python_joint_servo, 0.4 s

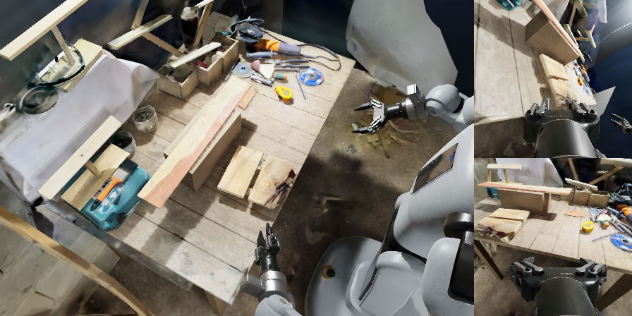R joints -120 74 70 134 19 -31 -36, 303 -343 117, 79 20 -57, 25 -97 0, 102. L joints 91 -37 -33 -104 -85 41 24, 412 182 92, 47 -79 -39, -28 -55 79, 39. Camera 290 566 1130, 26 -47 -84, -88 -47 -1
right.servo_j([-2.102, 1.286, 1.226, 2.347, 0.338, -0.550, -0.637])
right.gripper.move(0.102)
left.servo_j([1.582, -0.645, -0.575, -1.821, -1.482, 0.716, 0.420])
left.gripper.move(0.039)

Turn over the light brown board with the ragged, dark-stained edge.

left.servo_j([0.554, -0.511, 0.614, -1.365, -1.992, 0.725, 0.598])
left.gripper.move(0.038)
